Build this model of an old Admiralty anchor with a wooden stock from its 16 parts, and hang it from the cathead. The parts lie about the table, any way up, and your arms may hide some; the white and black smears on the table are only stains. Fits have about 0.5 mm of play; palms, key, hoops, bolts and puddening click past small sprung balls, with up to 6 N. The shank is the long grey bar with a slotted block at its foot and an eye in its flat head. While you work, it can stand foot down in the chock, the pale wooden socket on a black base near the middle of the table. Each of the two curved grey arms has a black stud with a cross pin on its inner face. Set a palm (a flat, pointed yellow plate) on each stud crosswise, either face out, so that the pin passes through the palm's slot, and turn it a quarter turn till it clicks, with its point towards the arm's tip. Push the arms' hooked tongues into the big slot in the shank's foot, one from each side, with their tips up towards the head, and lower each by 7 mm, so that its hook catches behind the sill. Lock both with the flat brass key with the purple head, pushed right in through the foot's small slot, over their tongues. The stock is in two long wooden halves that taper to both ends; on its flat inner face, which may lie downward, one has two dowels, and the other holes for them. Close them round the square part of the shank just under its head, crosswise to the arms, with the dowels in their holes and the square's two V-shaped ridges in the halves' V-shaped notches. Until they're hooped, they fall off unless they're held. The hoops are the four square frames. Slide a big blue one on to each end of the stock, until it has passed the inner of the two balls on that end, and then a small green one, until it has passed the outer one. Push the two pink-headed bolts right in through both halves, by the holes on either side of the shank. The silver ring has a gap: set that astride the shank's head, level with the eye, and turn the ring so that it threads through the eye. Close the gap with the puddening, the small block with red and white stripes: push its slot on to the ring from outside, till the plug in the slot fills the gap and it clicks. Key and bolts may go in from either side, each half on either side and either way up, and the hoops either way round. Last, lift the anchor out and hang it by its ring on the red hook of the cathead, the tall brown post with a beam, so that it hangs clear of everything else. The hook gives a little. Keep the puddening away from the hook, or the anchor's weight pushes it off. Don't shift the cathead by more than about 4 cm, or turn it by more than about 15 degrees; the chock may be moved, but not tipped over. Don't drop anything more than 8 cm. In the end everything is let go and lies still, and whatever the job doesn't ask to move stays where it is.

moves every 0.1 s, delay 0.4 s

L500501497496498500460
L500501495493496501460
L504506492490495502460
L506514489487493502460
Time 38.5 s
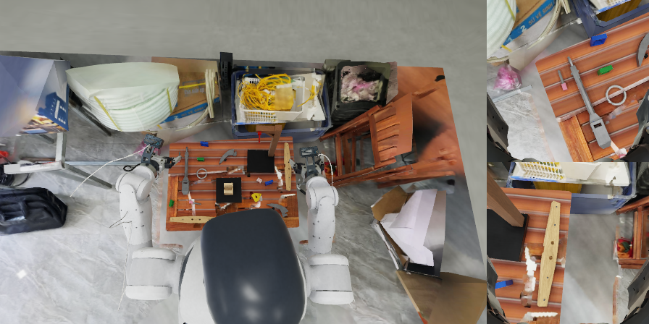C573 R567779345493557582599496511127e572775221 L421771349526560576594502467126e412761228

L509523489487493501460
L512528489487494501463e491496503
L509522492491496501479e484493501
L507524493492497502491
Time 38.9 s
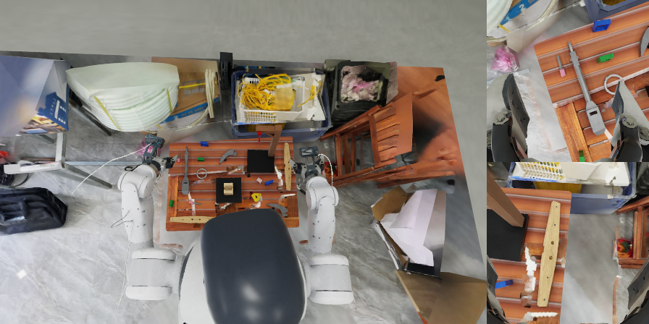C573 R567779345493557582599496511127e572775221 L420774346519570569597500474077e412761230

L508532492490496501500
L510532491490496500500
L509531494491495501500e494497507
L508534495490495501500e491496510
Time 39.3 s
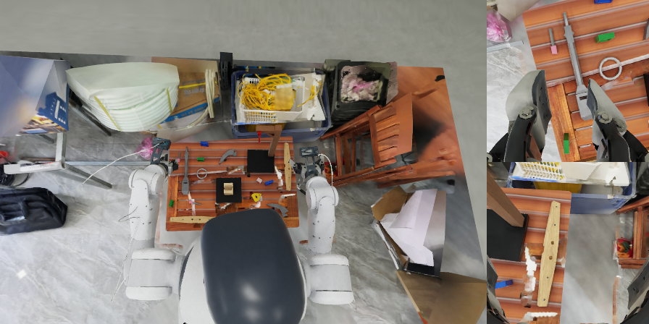C573 R567779345493557582599496511127e572775221 L423782342512579559598498482035e410760231

L507532495490497501500
L506529497491496501500
L505526499492496501500
L505523499493497501500e495497513
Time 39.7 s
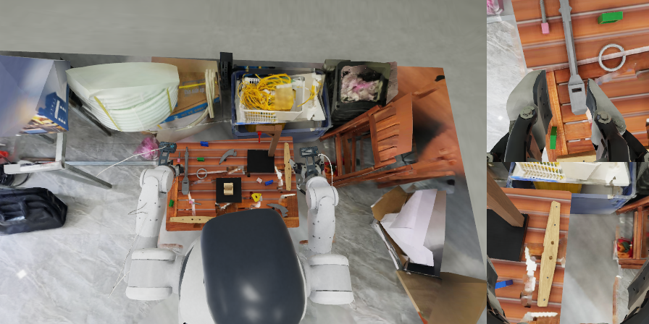C573 R567779345493557582599496511127e572775221 L426797339507588548600497491033e410760234

L503518500494497501500e491495512
L501514501496498501500
L501511501497499500500
L501509501497499500500
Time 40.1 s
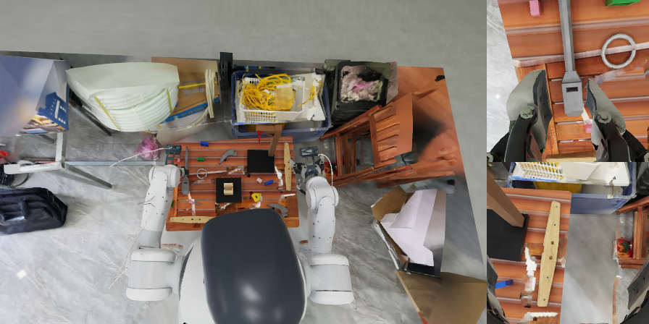C573 R567779345493557582599496511127e572775221 L429808337503593537600498497033e411760238

L501508502497499500500e493495510
L501507502497498501500e490494510
L498507502498499502500
L501507501498499500500
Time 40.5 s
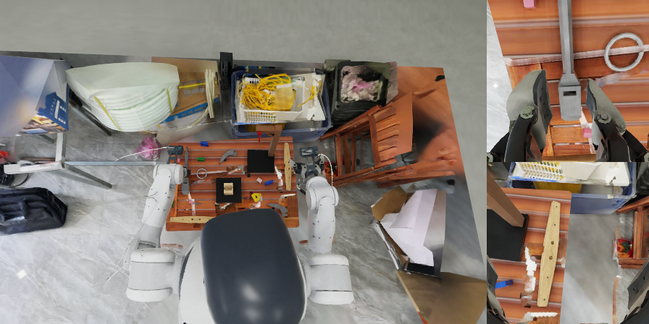C573 R567779345493557582599496511127e572775221 L429814337501595531600499500033e409759242

L500506501498499500500
L501503501e494496506
Le493495505
hold
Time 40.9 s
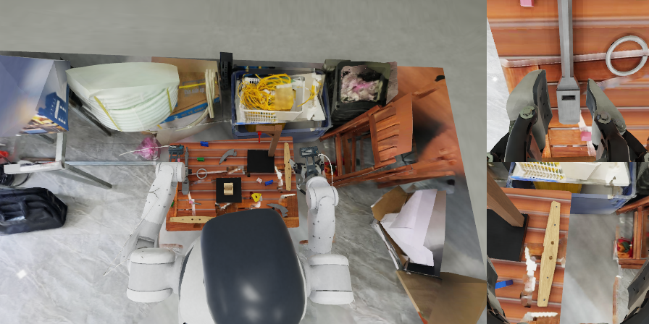C573 R567779345493557582599496511127e572775221 L429817338499596528600500502033e408758245

hold
hold
hold
hold
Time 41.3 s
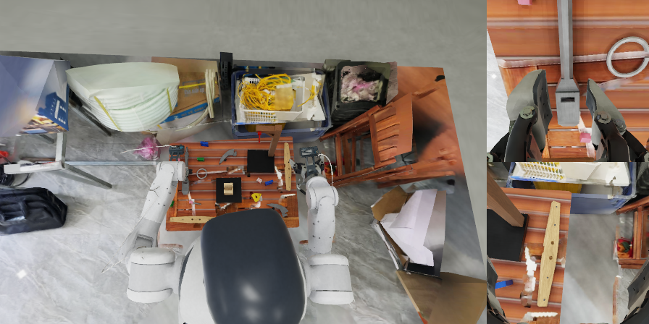C573 R567779345493557582599496511127e572775221 L429818338499597526600500503033e407757246

hold
L499510505
L498518508
L499520507
L500512504
L501510503e496497506
L501510503e495496506
L498510502
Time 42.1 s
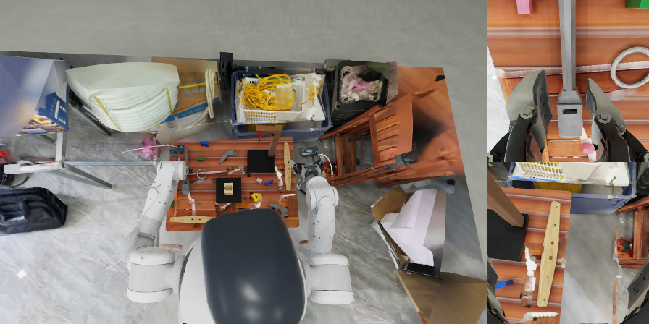C573 R567779345493557582599496511127e572775221 L429822340499596527600500503033e407757248

L500508501
L501507501
L501504501
L501505501
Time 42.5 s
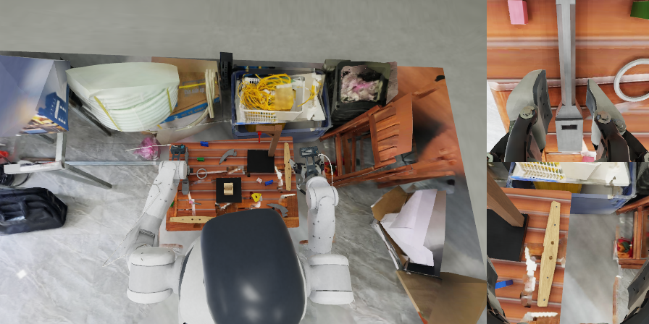C573 R567779345493557582599496511127e572775221 L429827342499596526600500503033e407757250

L501506502
L501506501e498498504
L501502501e497497503
hold
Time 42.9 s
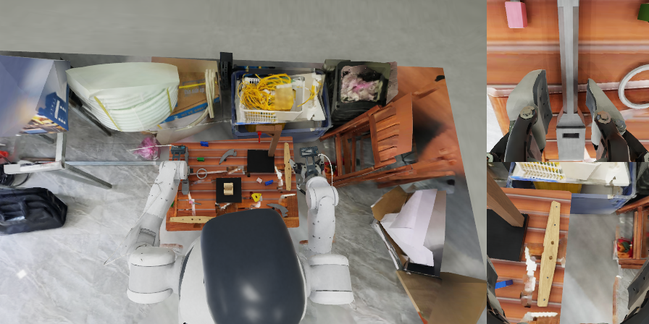C573 R567779345493557582599496511127e572775221 L428829342499597526600500503033e408757251

hold
hold
L500500500500500500467
L500500500500500500467
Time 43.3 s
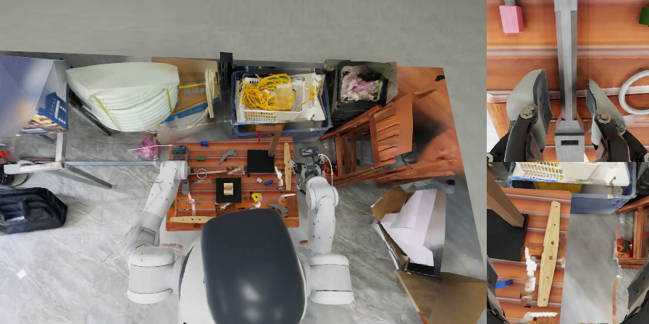C573 R567779345493557582599496511127e572775221 L429831343499596526600500503033e408756252

L500500500500500500480
L500500500500500500486
L500500500500500500486
L500500500500500500486
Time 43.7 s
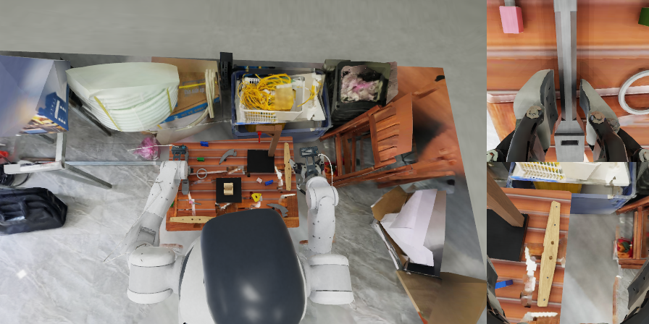C573 R567779345493557582599496511127e572775221 L429831343499596526600500503018e408756252

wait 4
R498499498502497503460 L500488500
R496497496504493506460 L500476500502501500490
R491496492505491508460 L503469500510503499490
R484494490506489509460 L504471497516504499490
R475494488506488510460 L506475491517504499490
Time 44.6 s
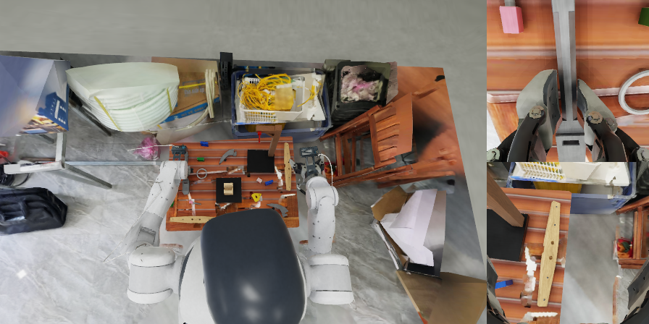C573 R567779345493557582599496511127e572775221 L429831343499596526600500503015e408756252

R471494487506489509460 L507476490516504498490
R478496490504493506475 L506483491511503499490
R476496491503494506489 L506485491510502499490
R468493490504492507500 L508482491512503499490
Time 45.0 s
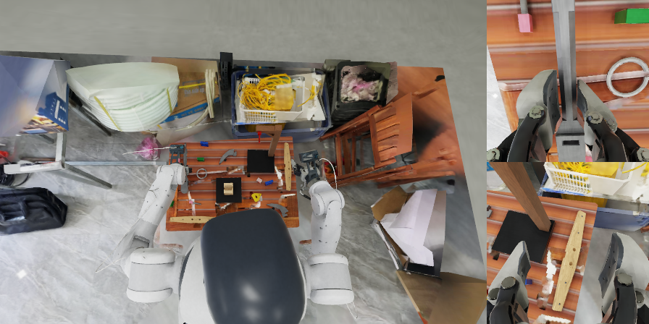C573 R559776342472547584596508528061e573774216 L430819342501591541600499499015e402755243

R464493489504491508500 L508481488512503499490
R465494489504492507500 L509482487512503499490
R464494490504492507500 L510482487513503499490
R463494489504492507500 L511482487512503499490
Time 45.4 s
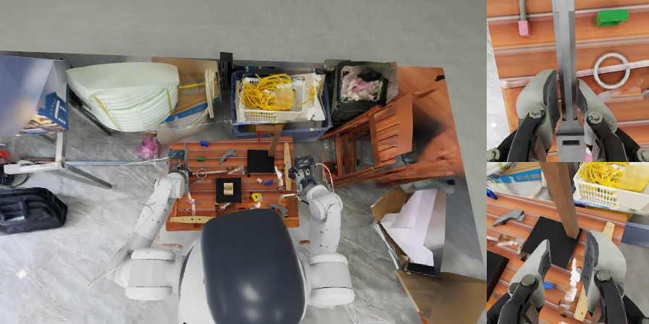C573 R551774339460539583592514538029e572773211 L432812340505584555600497495015e399754233

R464494490504492506500 L511482487512503499490
R464496490503492506500 L512481487512503499490
R463495490503493506500 L512483486512503499490
R463495491503493506500 L513482487512503499490
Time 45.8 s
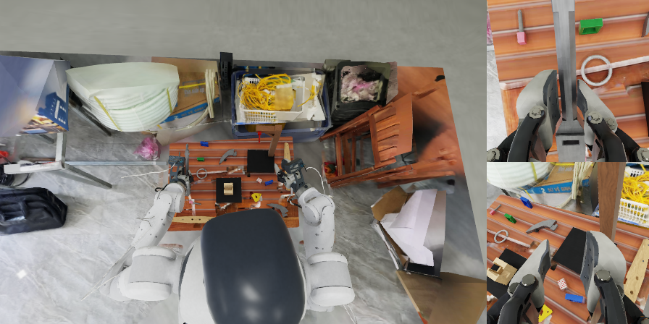C573 R535770334445527579584520551029e569773208 L436804335509570571599497490015e398751219

R463494491503492507500 L513483487512503499490
R464494492504492506500 L514482488512503499490
R463494492504493506500 L514484488511503499490
R463494492503493506500 L514483489512503499490
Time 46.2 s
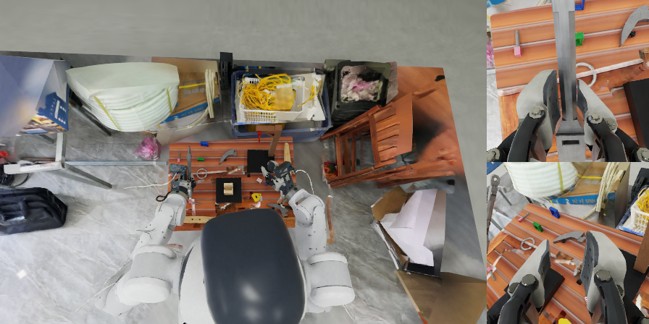C573 R522768331436519575577523559029e566772207 L440797331513558581599498486015e397748210

R463493492503492506500 L514483490512503499490
R478495496503495504500 L510491493506502499490
R477496497503495504500 L509491495507502499490
R469494496503494506500 L511484496511503499490
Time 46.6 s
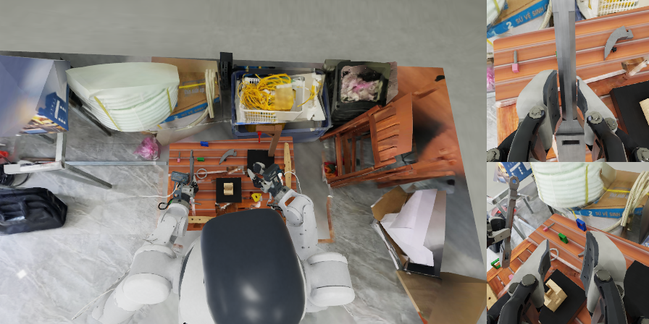C573 R505765328427508568567527569029e562773208 L445789327517540590598500481015e398745202

R463492494504492507500 L513486494511503499490
R463492494504491507500 L512486496512503499490
R463493495504491507500 L512486498512503498490
R465493496505492507500 L511487500511503499490
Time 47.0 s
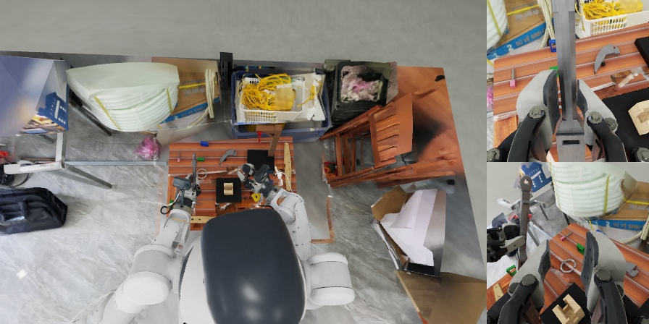C573 R494763326421499561559527576029e559774211 L449783324520527594598502478015e399743199

R479496498503495504500e506503516 L507492501507502499490
R483497500502495504500e511503519 L504493502505501499490
R481496499503493504500 L504493502505501500490
R480496499503493504500 L505492502506501500490
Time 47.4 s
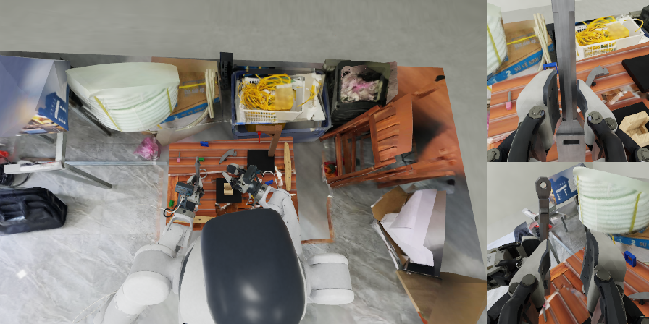C573 R481760324416489552548528583029e556775215 L453778323524512596597504475015e401744198

R484496500503495504500 L504494502505501499490
R487498500502496503500e508501517 L503495502503501499490
R491499500501498502500e513501515 L502496502
R493500500502497501500 L502497501
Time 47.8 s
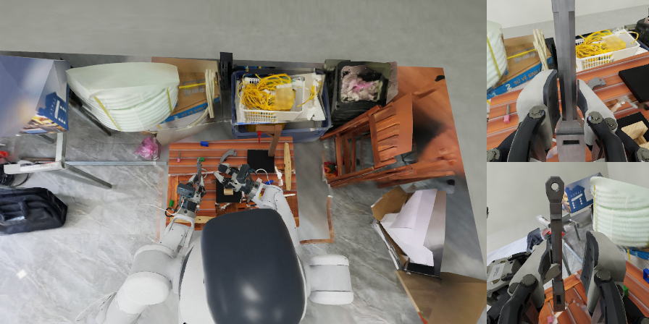C573 R472757324412480543538527589029e557776223 L455775323527502596596506473015e402745198

R493498500502496502500 L501497500
R493498501502497502500 L501498500
R493498501502497503500e507499515 L501498500
R492498501501497503500e510499517 L501498500
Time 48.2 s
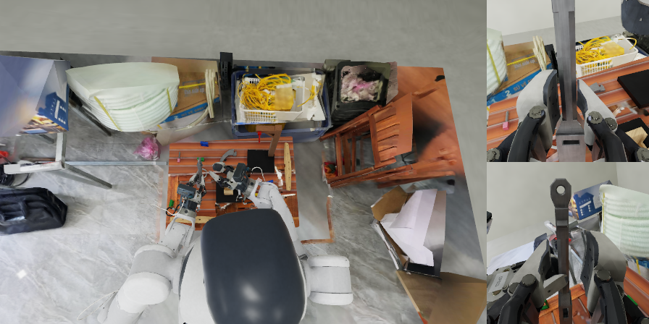C573 R468756324411475539532526591029e559776229 L456774324527499596596506473015e402746199

R494501501 L501498500
R497500499 L501498500
L501498500
hold
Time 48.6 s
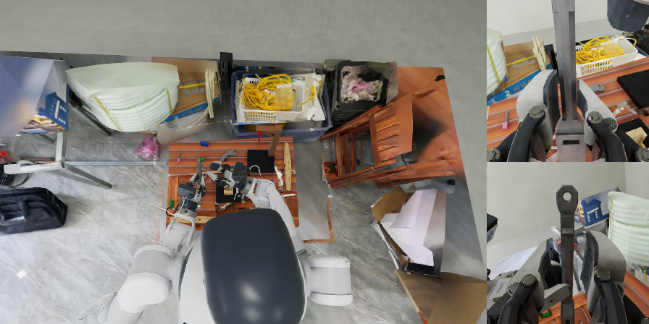C573 R465755324411470534527524593029e560776233 L456774324528499596596506473015e403746199

hold
R493499502500498499500
R487498504500497499500
R486497504
R489498503e502498514
R491498503e505498513
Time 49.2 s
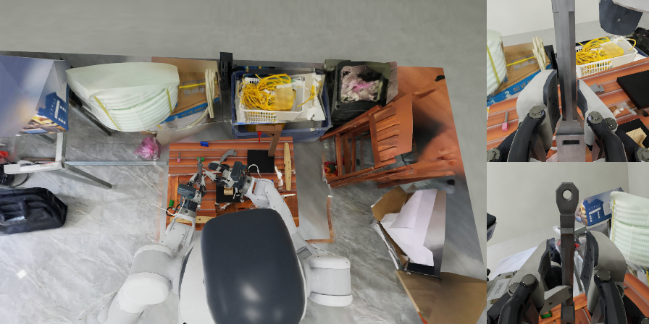C573 R464755324410470533526524593029e561776236 L457773324528499596596506473015e403746199

R492499501
R493498501
R494498502
R495498502
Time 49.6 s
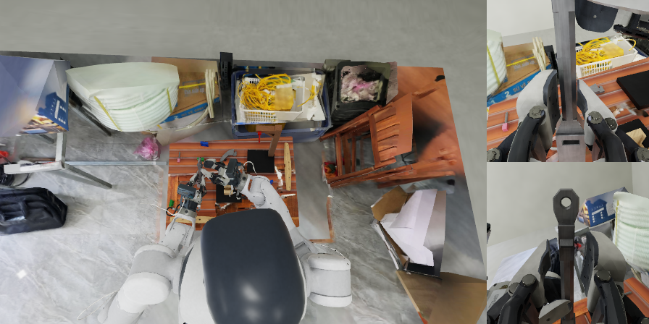C573 R459754326410470531524525594029e560775240 L457773324528499596596506473015e403746199

R494499502e501498508
R496500501e502499507
hold
hold
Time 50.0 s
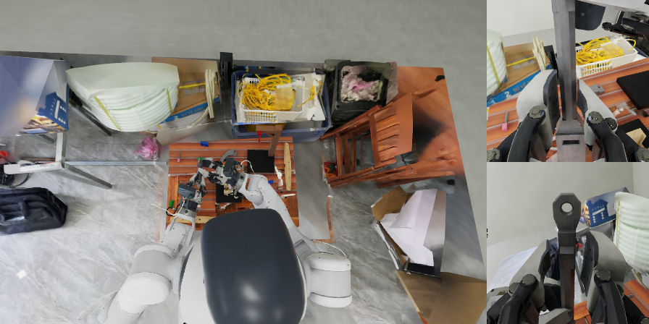C573 R457753327410470531524524594029e560775242 L457773324528499596596506473015e403746199

hold
R500500500500499499471
R500500500500499499471
R500500500500500500484
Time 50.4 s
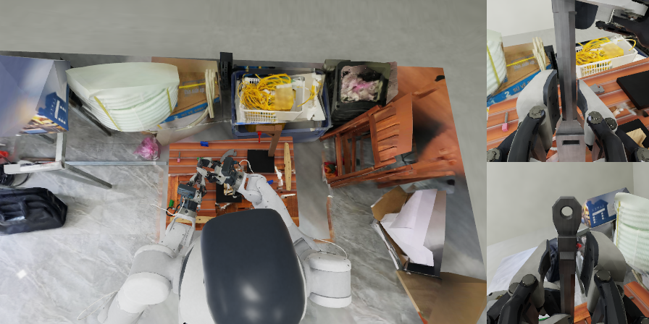C573 R456753327410470531524524594029e560775244 L457773324528499596596506473015e403746199

R499500500500500500484
R499500500500500500484
hold
hold
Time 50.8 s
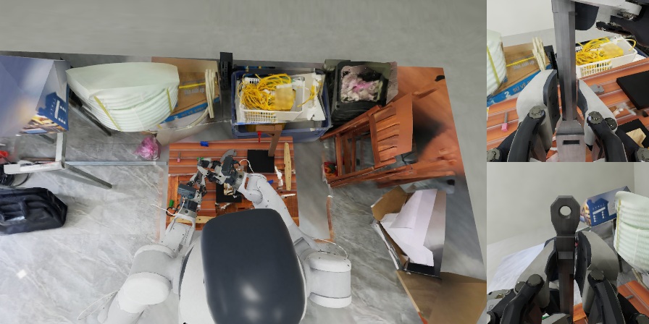C573 R456753327409471530524524594016e560774244 L457773324528499596596506472015e403746199

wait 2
L500500500501500500514
L500500500501500500514
L500501500500500500512
R501498500 L499503500
R501498500 L499503500
R501498500 L499503500
R501498500 L499503500
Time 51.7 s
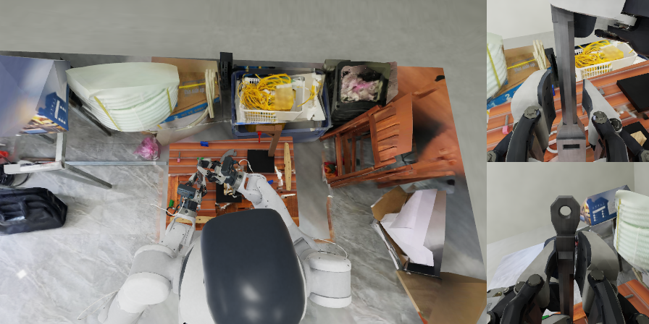C573 R455754327409472530524524594016e560774244 L457772324528497596596506473027e403746199

R501498500 L499503500
L499503500
L500502500
hold
hold
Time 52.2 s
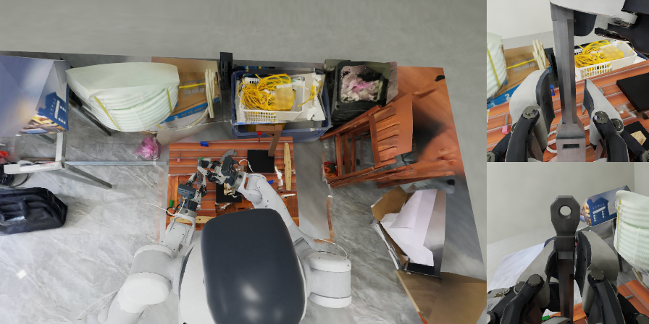C573 R455754327409471530524524594016e560774244 L457772324528497596596506472028e403746199

hold
L498500492
L496500484
L494501480
L494500481
R506501497503497499490 L496500488
